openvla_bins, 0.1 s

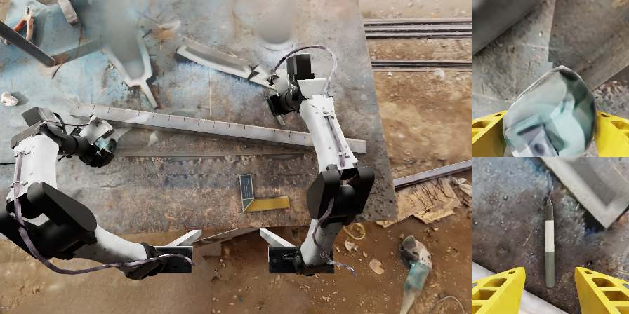R 148 -178 780, -12 -11 99, 90 -42 7, 45. L -453 -31 781, 9 1 100, 77 64 -7, 74. Camera 804, 2 -22 -98

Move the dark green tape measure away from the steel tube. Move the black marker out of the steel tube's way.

128 128 128 128 128 128 124 128 128 128 127 128 128 91
